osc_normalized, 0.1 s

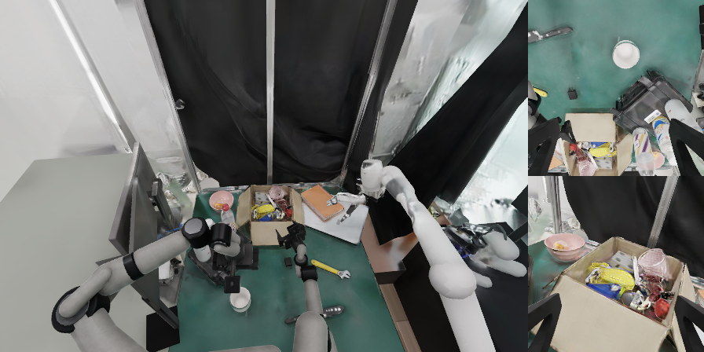R 582 -195 250, 93 36 -11, 37 -92 13, 89. L 288 8 507, -1 0 -100, 8 100 0, 89. Camera -60 -65 1280, 69 -4 -72, -8 -100 -2

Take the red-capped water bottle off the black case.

[0.018, 0.205, -0.013, 0.033, 0.032, 0.026, -0.98, 0.000, 0.000, 0.000, 0.000, 0.000, 0.000, -0.98]
